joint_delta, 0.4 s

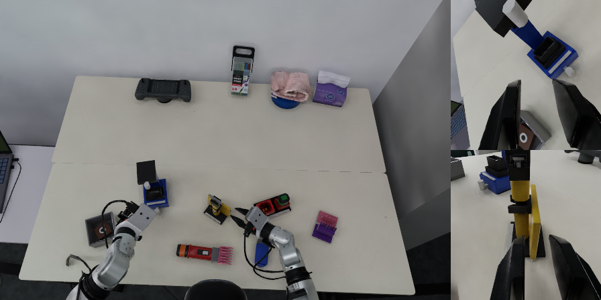R joints -31 -30 19 13 23 9 41, 350 -39 72, 51 82 -26, 85 -52 1, 21. L joints -23 74 7 -38 -51 74 0, 313 242 172, 80 -1 -60, -39 -76 -51, 28. Camera 26 -6 1099, 47 1 -88, 4 -100 1

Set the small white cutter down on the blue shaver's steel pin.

R500500500500500500500501 L180625103582590553257501
